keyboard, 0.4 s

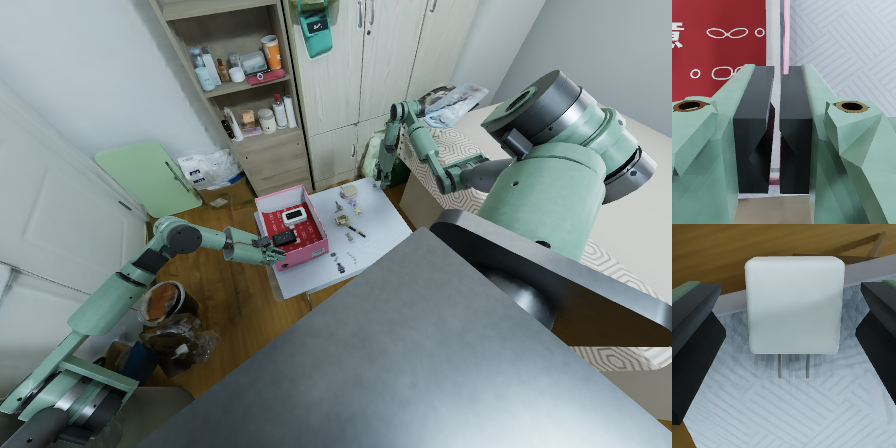R 203 757 757, 0 100 0, 17 0 -99, 51. L -188 684 345, 53 82 22, 39 0 -92, 3. Base. Head -38 55. Camera 787, 0 82 57, 100 0 0

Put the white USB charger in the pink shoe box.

R> f9 L> x3
